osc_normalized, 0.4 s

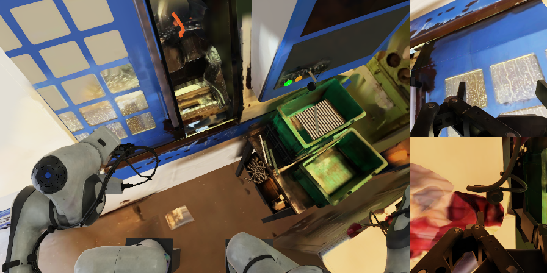R 132 -650 300, 1 1 -100, 91 41 1, 50. L 351 260 391, 49 0 -87, 2 100 1, 88. Camera 76 -40 1143, 38 2 -93, 1 -100 -1

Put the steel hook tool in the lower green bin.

[-0.007, 0.005, -0.043, 0.000, 0.000, 0.000, -0.13, 0.000, 0.000, 0.000, 0.000, 0.000, 0.000, -0.99]
